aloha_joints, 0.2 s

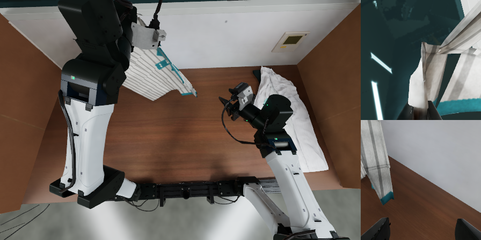R joints -1 60 48 -7 -32 -21, 348 -161 319, 81 53 -27, 58 -79 19, 50. L joints -21 101 135 -41 -23 109, 460 156 569, 99 5 -12, -13 36 -93, 11. Camera 62 26 804, 37 -1 -93, -4 -100 -1
[-0.369, 1.770, 2.354, -0.719, -0.405, 1.910, 0.12, -0.016, 1.054, 0.845, -0.115, -0.565, -0.374, 0.52]

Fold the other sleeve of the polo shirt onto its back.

[-0.369, 1.770, 2.354, -0.719, -0.405, 1.910, 0.00, -0.016, 1.054, 0.845, -0.115, -0.565, -0.374, 0.53]
